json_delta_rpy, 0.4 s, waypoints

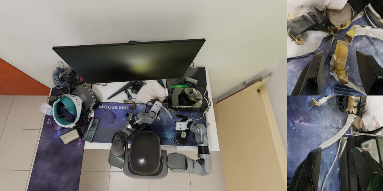R 238 -194 99, 43 58 -69, 85 -2 52, 39. L 313 -66 32, 55 -32 -77, -50 -87 0, 41. Camera 76 24 1013, 32 1 -95, 6 -100 1

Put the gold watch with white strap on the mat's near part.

{"right": {"position": {"x": 0.1, "y": 0.1, "z": 0.0}, "grip": 0.49}, "left": {"position": {"x": -0.1, "y": 0.2, "z": -0.1}, "rotation": {"roll": 0.0, "pitch": 0.0, "yaw": 0.5}, "grip": 0.00}}
